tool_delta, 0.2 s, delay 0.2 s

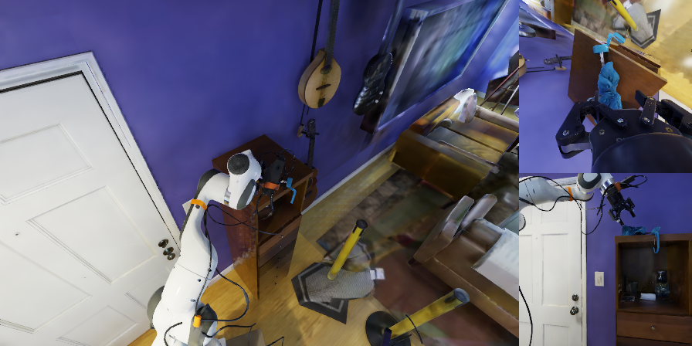R 11 768 686, 22 82 54, -33 58 -75, 80. Camera 856, 0 72 69, 100 0 0

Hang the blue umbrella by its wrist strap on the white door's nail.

R509483502503500498499
